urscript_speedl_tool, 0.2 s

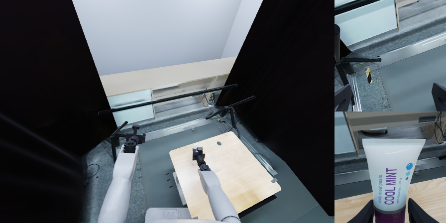R 267 941 413, -8 37 93, 100 0 8, 38. L -221 730 438, -6 60 80, 99 13 -2, 89. Base. Camera 1082, 1 73 68, 100 -1 0

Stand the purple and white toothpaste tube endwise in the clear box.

speedl(in_tool([-0.027, -0.020, 0.010, 0.02, 0.00, 0.01]), a=5) # right
rq_move(164) # right
speedl(in_tool([0.000, 0.000, 0.000, 0.00, 0.00, 0.00]), a=5) # left
rq_move(2) # left
set_base([0.000, 0.000, 0.00])
